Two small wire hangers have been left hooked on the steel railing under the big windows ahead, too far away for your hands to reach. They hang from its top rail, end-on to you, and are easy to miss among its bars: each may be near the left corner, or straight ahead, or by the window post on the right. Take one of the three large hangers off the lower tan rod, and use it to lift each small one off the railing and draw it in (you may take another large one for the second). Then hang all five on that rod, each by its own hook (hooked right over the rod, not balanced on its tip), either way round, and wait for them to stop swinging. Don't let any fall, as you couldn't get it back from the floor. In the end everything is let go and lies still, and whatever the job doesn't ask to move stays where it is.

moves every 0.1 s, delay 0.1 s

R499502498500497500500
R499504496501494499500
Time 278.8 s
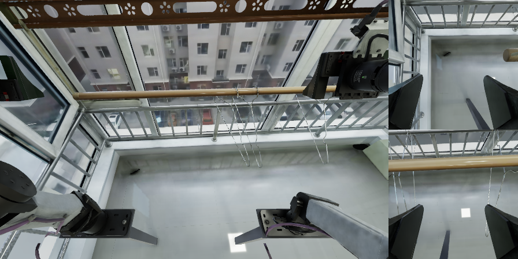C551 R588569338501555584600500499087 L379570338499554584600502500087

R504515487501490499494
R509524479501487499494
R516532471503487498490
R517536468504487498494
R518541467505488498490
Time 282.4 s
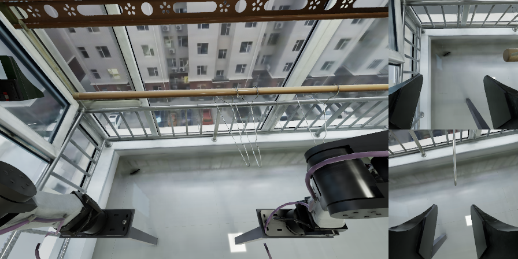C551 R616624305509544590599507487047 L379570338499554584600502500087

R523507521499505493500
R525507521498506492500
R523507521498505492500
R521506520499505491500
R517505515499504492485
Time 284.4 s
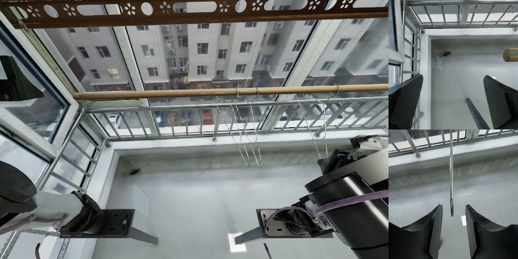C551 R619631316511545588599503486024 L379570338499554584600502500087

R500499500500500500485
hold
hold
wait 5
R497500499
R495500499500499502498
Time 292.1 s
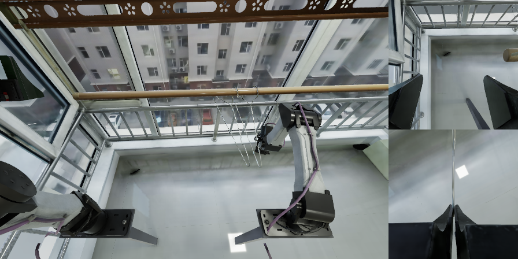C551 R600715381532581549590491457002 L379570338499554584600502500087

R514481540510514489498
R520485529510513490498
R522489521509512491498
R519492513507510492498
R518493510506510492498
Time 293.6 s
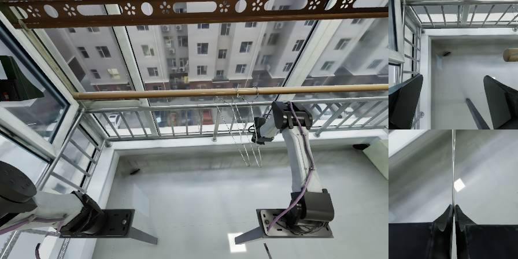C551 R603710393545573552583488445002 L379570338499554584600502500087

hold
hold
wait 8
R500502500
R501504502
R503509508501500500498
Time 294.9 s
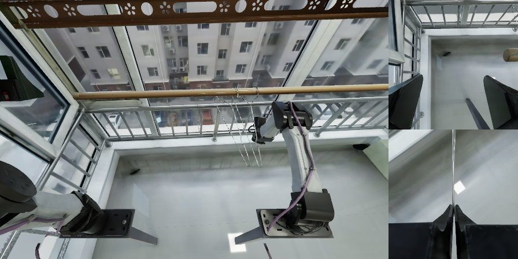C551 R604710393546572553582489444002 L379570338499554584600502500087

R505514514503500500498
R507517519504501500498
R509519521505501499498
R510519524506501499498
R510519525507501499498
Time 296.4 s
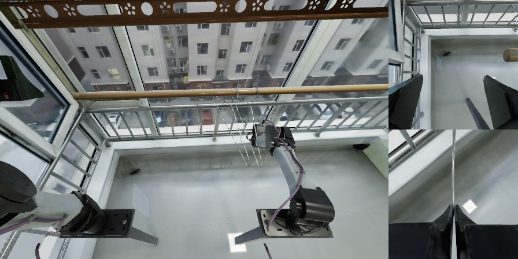C551 R613731411550559564579498439002 L379570338499554584600502500087

R502473513
R502467513501500500498
R503458517
R504449524504500499498
R504446526505500499498
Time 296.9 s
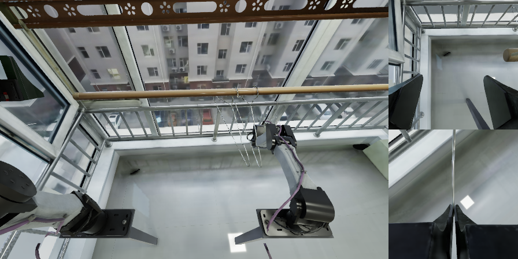C551 R613731407550562561579496439002 L379570338499554584600502500087

R503448524505500499498
R503454519504500499498
R502459515503500500498
R502464515503500500498
R502465517504500499498
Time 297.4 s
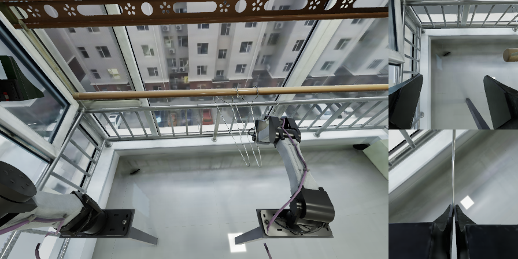C551 R613723409550562560579496439002 L379570338499554584600502500087

R503467519505500499498
R503468519505500499498
R503467520505500499498
R503467520505500499498
R503467520505500499498
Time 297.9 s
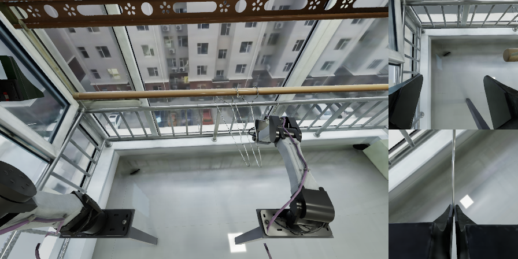C551 R613722408550563560579496439002 L379570338499554584600502500087

R503470520505500499498
R502476516504500499498
R501487508
R500498501
R499503498
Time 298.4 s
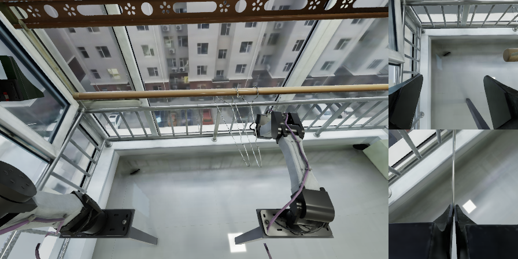C551 R614714414550559563579498439002 L379570338499554584600502500087

R499503498
R499503498
R499503498
R500503498
R500503498
R500503498
R499503498
R500503498
R500502497 L501502500501502501500
R500500496 L501504500503504502500
R500496493498500500498 L502518496504507502500
R500489493 L503529492507510503500
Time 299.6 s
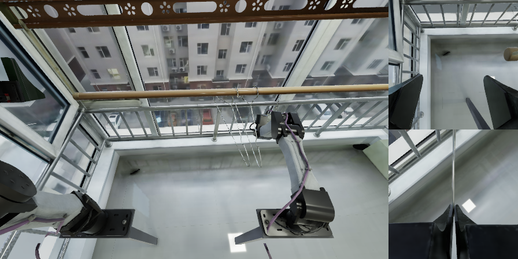C551 R613715412550560562579497439002 L379573338500555584600501499087

R501478496499500500498 L505541490508512503495
R503467502 L506545491510514504495
R504461505504500499498 L506549498510515505494
R505462503505500499498 L506552504510516505500
R505468498507501499498 L506552511510517505495
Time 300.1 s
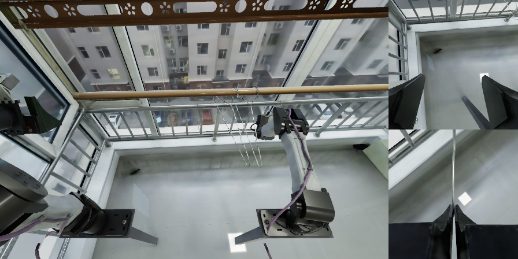C551 R613711406549565558579494439002 L381600333513553584599495488080

R505473493509501499498 L505555517510517503500
R506479489510501499498 L505559521509517502495
R506483488510501498498 L509560523508517501500
R506483490513501498498 L513558525509518502500
R506481491514500497498 L515557526510518502500
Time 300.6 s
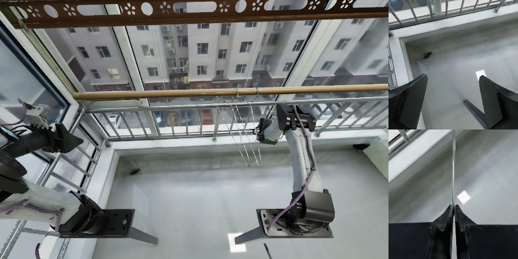C551 R613710394550564558578494438002 L384628337530550581595491470074

R507481488516500497498 L518557525510517501495
R507482487517499496498 L519557525510517501495
R507485484517498496498 L522557525510517501494
R505488482516497496498 L524557524510516500500
R498494476512492498498 L527557522509515500495
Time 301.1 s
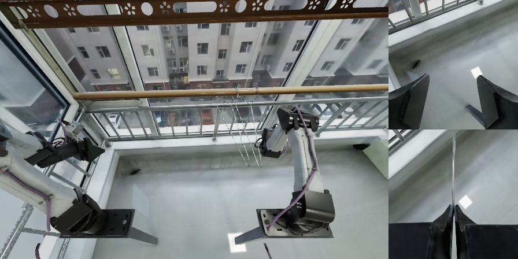C551 R614710382553559561577498436002 L391653344546547575588489454068

R491502467507487500498 L527556522509514499500
R483508460501480502498 L528554523510514500495
R477511457497474503498 L528552526511514500500
R474508464496470503498 L532550526510513500500
R472505473497468503498 L536550525508513500500
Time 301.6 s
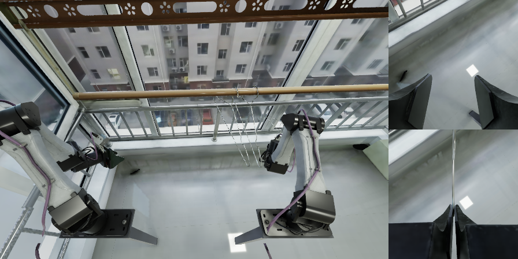C551 R612711363541562567586498449002 L405683351561543566577489437061

R471502482499467503498 L542547524505512500495
R470501486500466502498 L546546523503511500495
R471500489501466502498 L551541523500510502494
R471499491502466502498 L553538523497509504500
R470499490502466502498 L556530524496508506495
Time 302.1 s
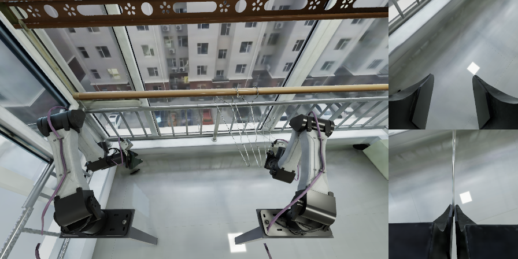C551 R607711356519566573597499476002 L422701358571543556565493424055

R469499491502466502498 L557525524496507507500
R468499491502466503498 L559520521495505507500
R467500490502466504498 L560518519495504508500
R466500489501467505498 L556514516496503507495
R464499489501467505498 L551512515497503506495
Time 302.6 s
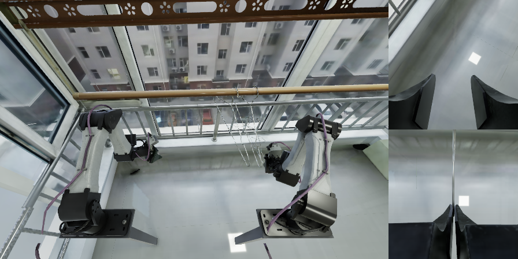C551 R600712352493567574599498512002 L451707370574551543550499414049

R463497491502468506498 L533510508497501504500
R462495492503468507498 L519511501497500503500
R462493494503469508498 L506513494495498502500
R461492495504469509498 L499513493495498501500
R460490497505470510498 L498512494495498501500
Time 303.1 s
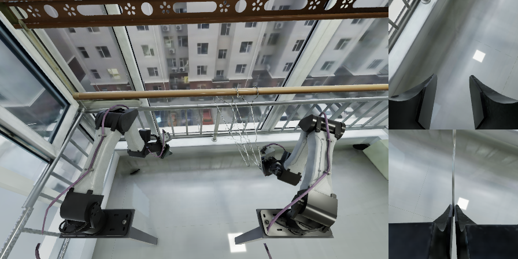C551 R593712350472567569592499539002 L461707374574552542547503412046

R457489498505470511498 L498510494495498500500
R456486502506470512498 L498510494495498500500
R453484505507470514498 L498510494495499500500
R450482506507470515498 L499509494496499501500
R448481504506471516498 L499506495497499501500
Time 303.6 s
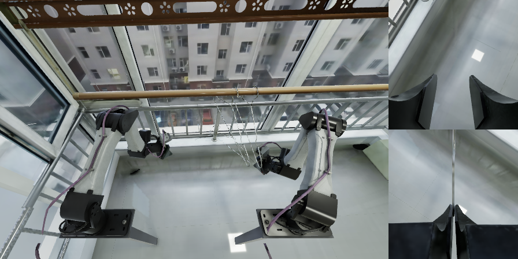C551 R585710352452563561578499563002 L461708374574553541548502412046

R451480504505474515498 L500503497
R453480504505476515498 L500502498
R463482503504481514498 L500501498
R471485502503486512498 L500501498
R477487497501490511498
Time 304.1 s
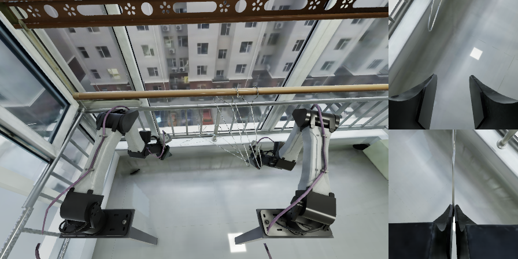C551 R575707357436557552562498579002 L460709373573554541549500413046

R480488495500492511498
R480489495500492511498
R481488495500493511498
R481488496501493511498
R481488496501493511498
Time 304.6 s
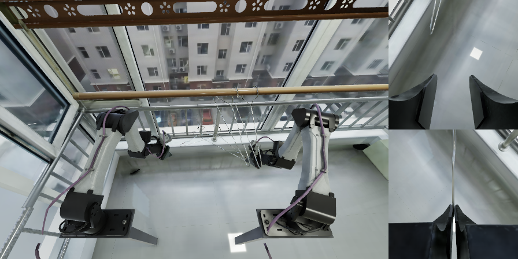C551 R574707357435557551560498580002 L460709373573554541549500413046

R483489496501493510498
R486491497501494509498
R490492497501496507498
R493494498501497505498
R495497498500499503498
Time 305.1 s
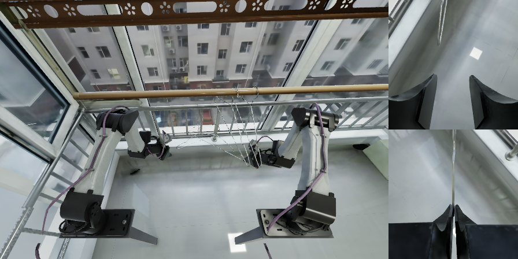C551 R570704356428551547556502583002 L460709373573555541549500413046

R498499499
R499500499
hold
hold
hold
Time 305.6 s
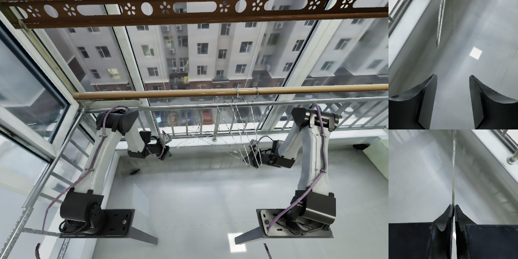C551 R569704356427549547555503583002 L460709373573555541549500413046

hold
hold
hold
hold
hold
hold
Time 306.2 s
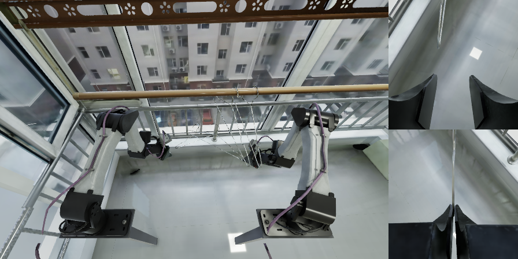C551 R569704356427549547555503583002 L460709373573555541549500413046

R502500501 L503502503501503499500
R502500502 L506505506502504498500
R502500501 L511509516503507497500
R502500501 L516511524505509497500
R501501501 L521512529505508497500
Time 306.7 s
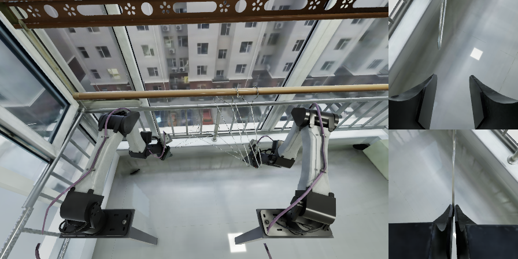C551 R569704356427549547555503583002 L461712375574553541548501412046

L524514527503506497500
L528516519501504498500
L530517514499503498500
L525512510498502498488
L518508510499501499488
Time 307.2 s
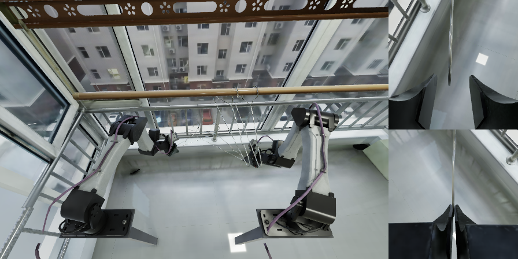C551 R569703357427549547555503583002 L472719385578549539541507409044

L508503509499499499492
L502500508
L500499506
L499499505
L500499505
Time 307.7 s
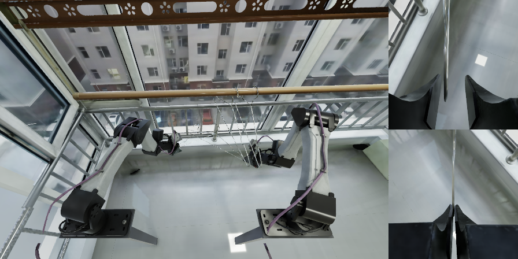C551 R569704357427550547556502583002 L475721386579548538540507409034

L500499505
L499499505
L499500503
hold
hold
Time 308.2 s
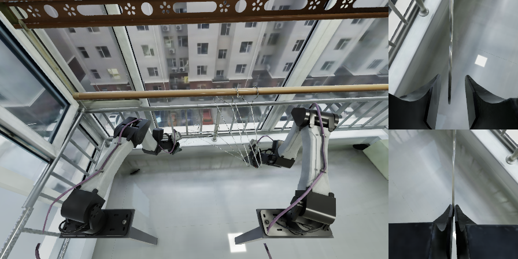C551 R569704357427550547556502583002 L475720388579548538541506409034

L499500500500500501466
L499500501500500500466
L500499501500500500484
hold
hold
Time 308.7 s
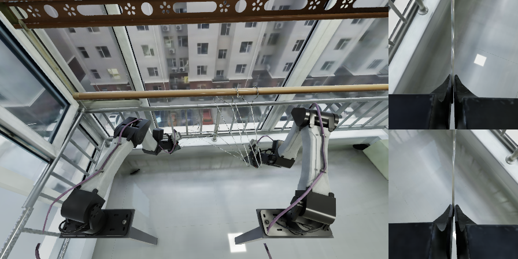C551 R569704357427550547556502583002 L475721387578549538541505409002

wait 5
R500502500501499500498
R501504501502499499498
R501510499
R501516497503498498498
R505519489502497498498
R510520481501496498498
R518513474499496499498 L500498502
R524508469497497500498 L500498502
R525504465496497501498 L500497503502500500498
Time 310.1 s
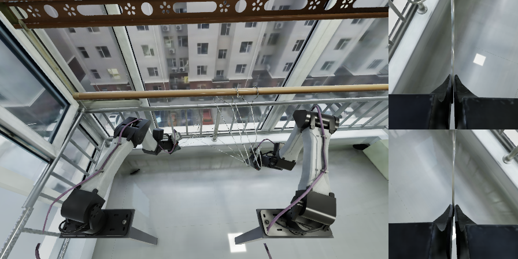C551 R573707354428551547553497584002 L475721387578549538541505409002

R524499465496496502498 L500496503502499500498
R523493469497496503498 L498491503503494501498
R524488474498497503498 L495486503503488502498
R525487482497499503498 L493477494503482504498
R525488487495501503498 L495462495505478504498
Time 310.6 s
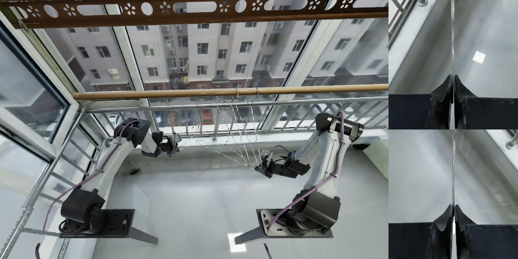C551 R586708344430554547554498584002 L472724382574553541547502412002

R520493502492504503498 L499444498508476504498
R516498514489507503498 L501434502511474503498
R509503526487508501498 L498432495511472503498
R503506534485509501498 L496435486510472502498
R497508538484510500498 L491436477508473502498
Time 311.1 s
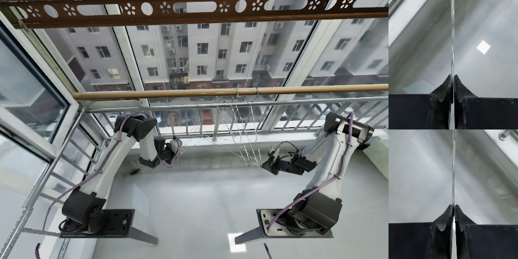C551 R593708351433557548559503580002 L469712363552565555569505428002

R497509541485512499498 L489435473507475502498
R495512540484514498498 L485431475505478501498
R493515538484516499498 L480429480504479501498
R488517535483517499498 L473429488503480500498
R484521532482518500498 L468433489501482500498
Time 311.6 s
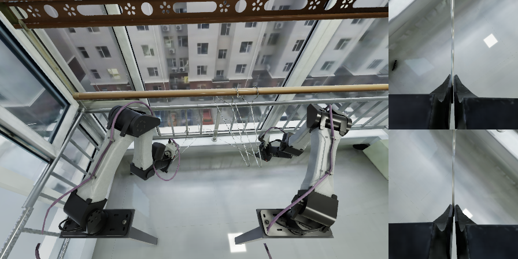C551 R589708368439563547567510574002 L464694346537570561581508442002

R478522528482518501498 L462441488499483500498
R475522527482518501498 L456448486497484501498
R474516528488513501498 L453453487496484501498
R475511530493508500498 L454456487496485501498
R482505529498504498498 L455459485497486500498
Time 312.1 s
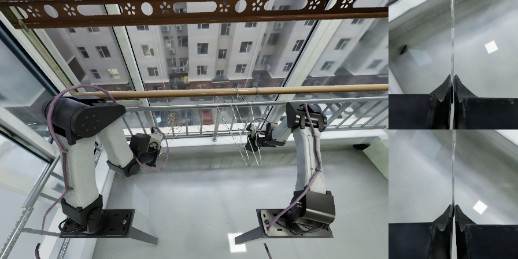C551 R576711382443569545575521563002 L451670342526570567591506458002

R488501527502501497498 L456463482497487500498
R495503518501501497498 L457467479497487499498
R500506511500501497498 L460469478497487499498
R503509505499502497498 L461470476498487498498
R504511500498502498498 L463471475498487497498
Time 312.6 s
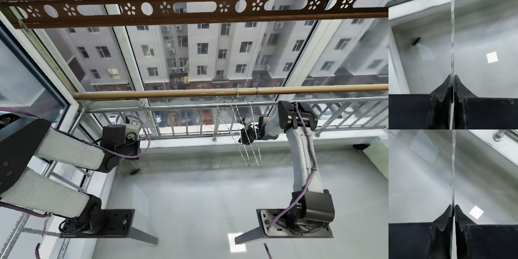C551 R570708393443567548574517565002 L433650340512566574598505480002

R504512497497502498498 L463472474499487497498
R504512497497502498498 L466472474499487497498
R504512497497502498498 L470470476500488497498
R504512497497502498498 L473467479501489497498
R504511497497502498498 L482461487502492498498
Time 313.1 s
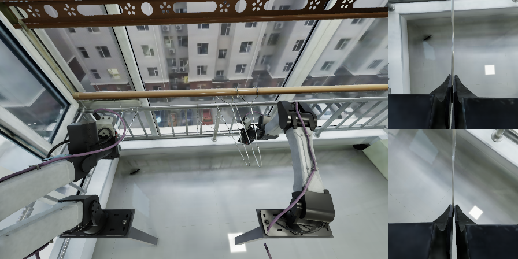C551 R570708393443567548575517564002 L420637334500562578600502498002

R503508497498501498498 L489457492503495499498
R502504498 L497458493
L499460492
L499461493502499500498
L499460495503499500498
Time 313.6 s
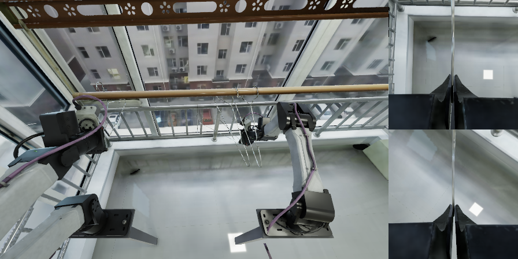C551 R571711392445569548576517563002 L416620332496560580600502504002

L499465498505499500498
L498469501507499500498
L498479501506499500498
L498484502505499500498
L499485503505500500498
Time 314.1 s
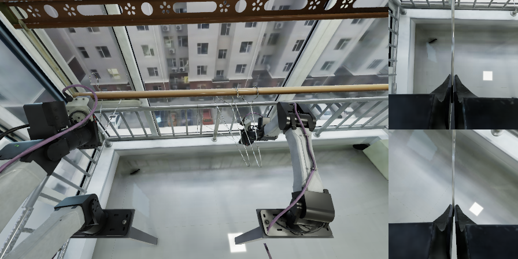C551 R571711392445569547576517563002 L416613331496560580600502504002

L499485503506500500498
L499485504506499500498
L499486504506499501498
L499487504506499501498
L499489503505500500498
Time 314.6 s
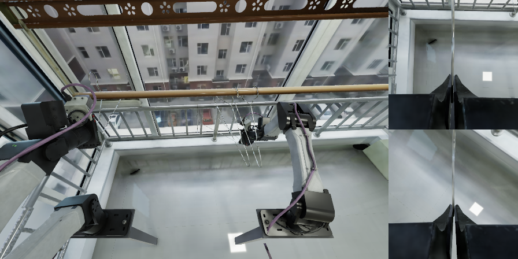C551 R571711392445569547576517563002 L416612332496558581600501504002

L498493503503499500498
L499495503
L500498502
L500499502
hold
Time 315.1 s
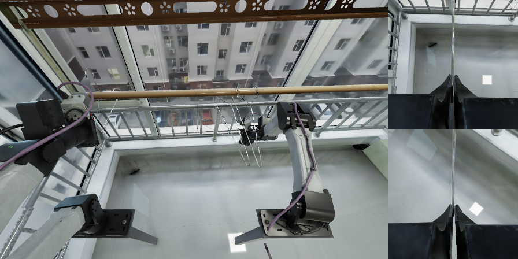C551 R571711392445569547576517563002 L416610332496556583600501505002

hold
hold
hold
hold
hold
hold
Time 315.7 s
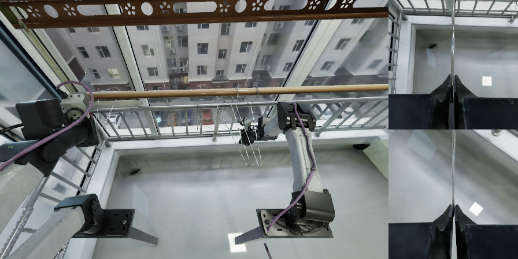C551 R571711392445569547576517563002 L416609332496555583600501505002

hold
R499501501 L500503496499500501498
R499502502 L500505492498500501498
R496508507501499500498 L501507482497501501498
R493513512502499500498 L502510473496501502498
R489518516503498500498 L503513466495501502498
R487520517504497500498 L503519464494501502498
R487520520505497500498 L503527467492501502498
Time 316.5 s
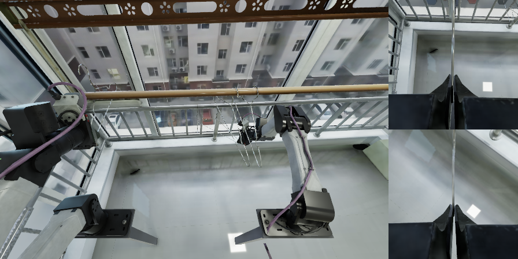C551 R569715396445568548575515565002 L417606328495550586600502505002

R487519522506497500498 L502531471492502502498
R487518523507497500498 L501532476493502502498
R487517524507497500498 L501532480493502502498
R487518522508497500498 L501533484493501502498
R487518521508497500498 L501533486493501501498
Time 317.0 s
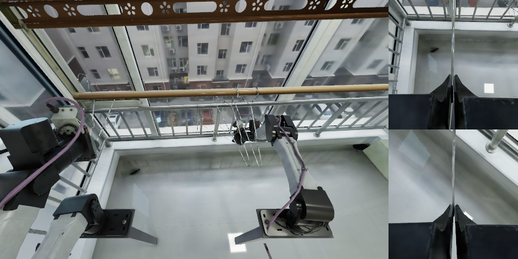C551 R564725405443564552572508569002 L417609321494549587600503505003

R489514518508498500498 L500533487493501501498
R490510516507498500498 L500531488494501501498
R494499514506499500498 L501526490494501501498
R497490516505500500498 L500523491494501501498
R499482515504500500498 L500519492494501501498
